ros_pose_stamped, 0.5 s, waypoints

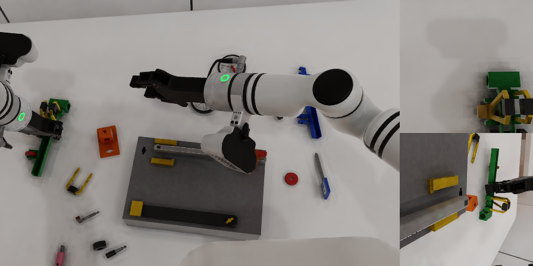R 474 86 124, 42 77 -48, 5 51 86, 32. L 455 276 23, 22 -6 -97, -22 -98 1, 23. Camera 87 33 753, 42 -4 -91, -10 -100 0
right_pose: {position: {x: 0.4745, y: 0.0861, z: 0.1238}, orientation: {x: 0.127, y: 0.850, z: 0.481, w: 0.174}}
right_gripper: {position: 0.0320}
left_pose: {position: {x: 0.4554, y: 0.2759, z: 0.0234}, orientation: {x: 0.988, y: -0.108, z: 0.112, w: 0.019}}
left_gripper: {position: 0.0225}

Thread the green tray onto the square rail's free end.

right_pose: {position: {x: 0.4744, y: 0.0861, z: 0.1237}, orientation: {x: 0.126, y: 0.850, z: 0.480, w: 0.174}}
right_gripper: {position: 0.0326}
left_pose: {position: {x: 0.4549, y: 0.2766, z: 0.0180}, orientation: {x: 0.988, y: -0.108, z: 0.113, w: 0.019}}
left_gripper: {position: 0.0000}
